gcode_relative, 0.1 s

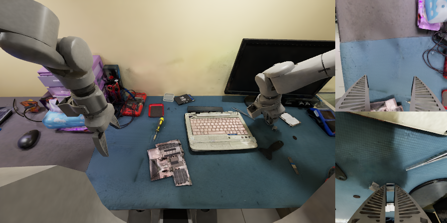R 344 -513 19, 11 -50 -86, 97 23 0, 20. L 171 245 116, 0 0 -100, 100 -9 0, 114. Base. Head 0 44. Camera -119 24 571, 70 0 -72, 0 -100 -1

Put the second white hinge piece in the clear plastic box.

T1 G91 G1 X0.7 Y1.5 Z2.9 A0.0 B0.0 C0.0 S16.4
T2 G91 G1 X0.0 Y0.0 Z0.0 A0.0 B0.0 C0.0 S115.3
